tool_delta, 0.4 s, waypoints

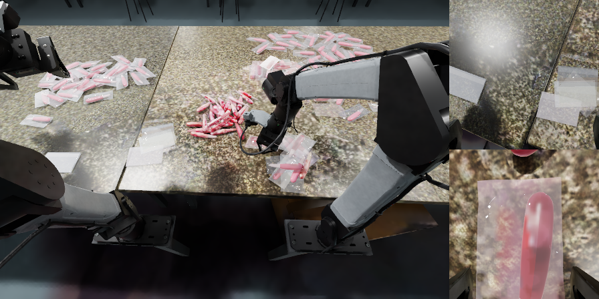R 133 515 365, -17 99 2, 45 6 89, 72. L -393 234 338, -17 87 47, 93 -1 36, 98. Camera 548, -1 83 55, 100 2 0

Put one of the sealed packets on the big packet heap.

R503499501501499500498 L500500500500500500500
